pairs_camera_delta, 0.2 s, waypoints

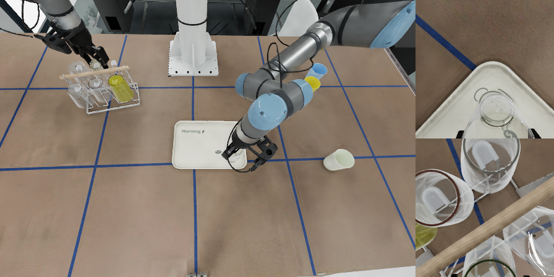R -457 -304 722, -5 42 91, -93 -34 11, 74. L 100 40 679, -13 34 93, -71 63 -33, 72. Camera 704, 5 -41 -91

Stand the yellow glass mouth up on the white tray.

R: position x=-1 y=+2 z=+3 rotation rx=+0.1 ry=-0.1 rz=+0.0 grip=-40 | L: position x=+0 y=+0 z=+0 grip=+15
